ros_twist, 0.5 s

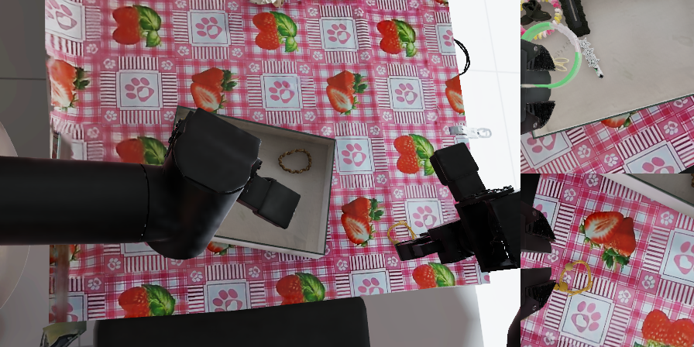R 196 -249 75, 0 0 -100, 27 -96 0, 17. L 302 123 66, 1 0 -100, -87 50 -1, 3. Camera 154 212 858, 21 -25 -95, -8 -97 23

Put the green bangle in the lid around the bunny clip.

right_twist: {linear: {x: 0.000, y: 0.000, z: 0.000}, angular: {x: 0.00, y: 0.00, z: 0.00}}
right_gripper: {position: 0.016}
left_twist: {linear: {x: 0.004, y: 0.015, z: -0.001}, angular: {x: -0.01, y: 0.01, z: 0.07}}
left_gripper: {position: 0.000}
